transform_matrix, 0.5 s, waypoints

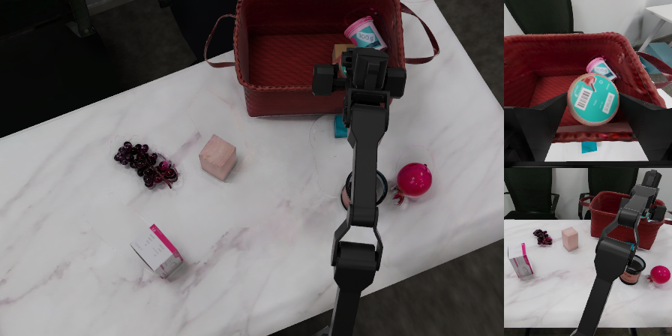R 419 -467 185, 54 -54 -65, -71 -71 0, 70. Camera 111 118 1453, 22 -20 -95, -68 -74 0
matrix: 0.455 -0.709 0.539 0.419 -0.460 -0.706 -0.539 -0.467 0.762 -0.003 -0.647 0.185; gripper: 0.070

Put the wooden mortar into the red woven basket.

matrix: 0.480 -0.706 0.521 0.418 -0.475 -0.708 -0.522 -0.469 0.737 0.003 -0.675 0.170; gripper: 0.029
